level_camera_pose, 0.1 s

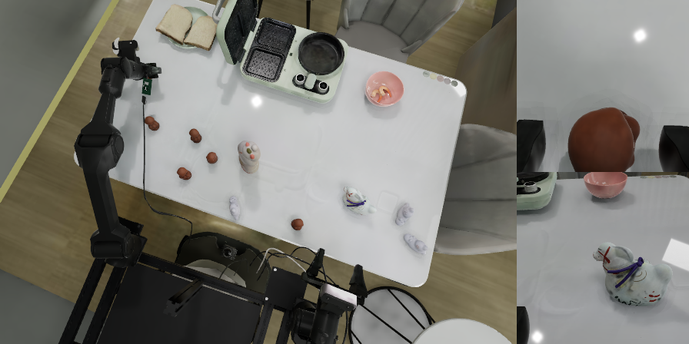R 208 746 -74, 35 31 88, 93 0 -37, 83. L -409 909 568, -1 87 49, 100 0 2, 55. Camera 944, 0 98 21, 100 0 0
R552686231535531588593500463083 L398727392499587549600500502055

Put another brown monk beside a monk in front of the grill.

R552686231535531589593500463084 L397727392498587550600501501056
